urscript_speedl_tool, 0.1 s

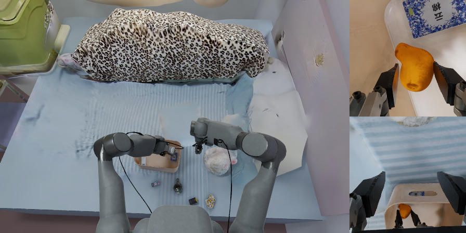R 132 1225 451, -3 100 0, -12 -1 -99, 66. L -63 1376 493, 10 96 25, -35 27 -90, 41. Camera 1413, 0 88 48, 100 0 0

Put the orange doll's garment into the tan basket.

speedl(in_tool([0.000, 0.000, 0.000, 0.00, 0.00, 0.00]), a=5) # right
rq_move(84) # right
speedl(in_tool([-0.003, -0.002, 0.039, 0.00, 0.00, -0.04]), a=5) # left
rq_move(197) # left
